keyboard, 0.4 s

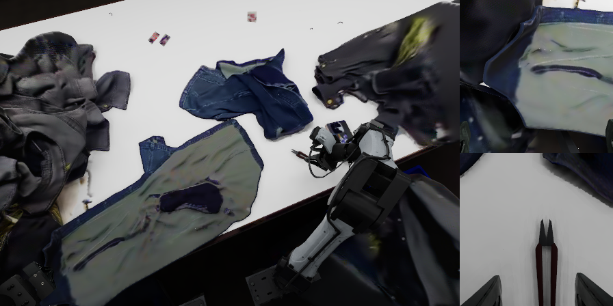R 281 770 361, -59 75 30, 49 3 87, 50. L -421 576 -38, -26 91 32, 76 -1 65, 98. Camera 826, 0 90 43, 100 0 0

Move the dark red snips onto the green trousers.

R> a5 f19 w4 x1
